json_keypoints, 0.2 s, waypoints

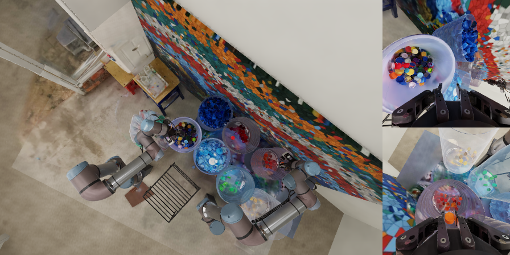R 616 -595 317, -6 -3 -100, -45 90 0, 28. L 500 134 326, 14 -70 -70, 33 -63 70, 40. Camera 476 56 1569, 8 4 -100, 43 -90 0
{"right": {"points": [623.1, -592.2, 437.0, 627.0, -616.5, 317.2, 605.8, -573.9, 317.3]}, "left": {"points": [482.6, 218.1, 410.2, 509.7, 114.9, 347.5, 489.5, 153.0, 305.1]}}

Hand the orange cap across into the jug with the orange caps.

{"right": {"points": [662.9, -571.2, 390.2, 622.4, -602.7, 281.3, 613.2, -584.4, 281.3]}, "left": {"points": [480.1, 195.2, 390.9, 510.5, 107.2, 309.4, 478.0, 146.5, 277.1]}}
